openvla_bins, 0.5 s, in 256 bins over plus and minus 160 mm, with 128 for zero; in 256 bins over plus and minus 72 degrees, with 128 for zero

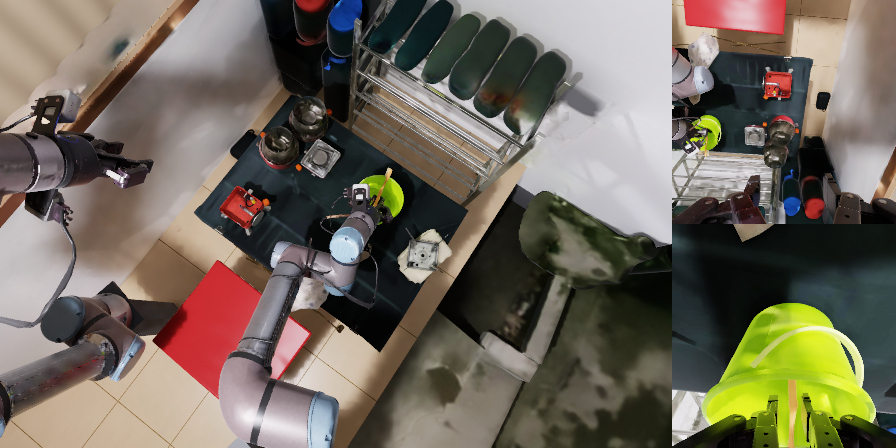R 123 -70 1250, 33 -41 85, -89 -44 13, 23. L -359 -118 732, 24 -20 95, -85 -51 11, 60. Camera 1299, 0 -22 -98

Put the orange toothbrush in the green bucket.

121 136 111 128 128 128 130 128 128 128 128 128 128 176
